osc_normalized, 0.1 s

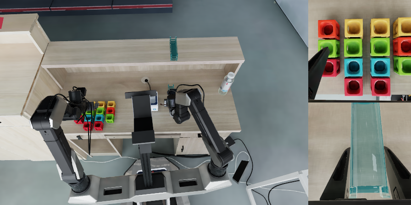R 453 -185 32, 86 -8 -50, -10 -100 -2, 40. L 391 316 158, 64 -6 -76, -10 -100 0, 105. Camera -190 -30 1108, 50 -3 -87, -10 -99 -2

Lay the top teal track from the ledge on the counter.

[0.001, 0.000, -0.015, 0.000, 0.000, 0.000, 0.48, 0.000, 0.000, 0.000, 0.000, 0.000, 0.000, -1.00]
